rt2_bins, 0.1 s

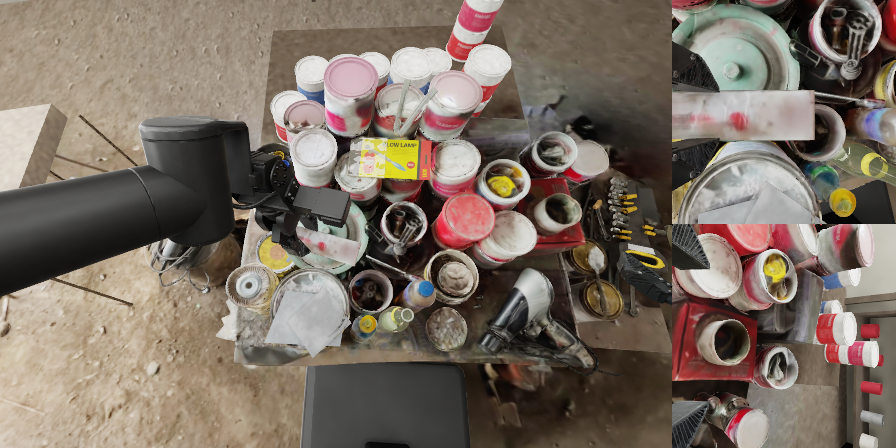R 378 -324 320, 79 23 -57, 29 -96 1, 108. L 358 272 245, -6 -25 -97, -98 21 0, 43. Camera 171 204 845, 35 2 -94, 9 -100 1

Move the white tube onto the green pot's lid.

0 128 128 128 128 128 128 0 132 130 117 128 128 128 179
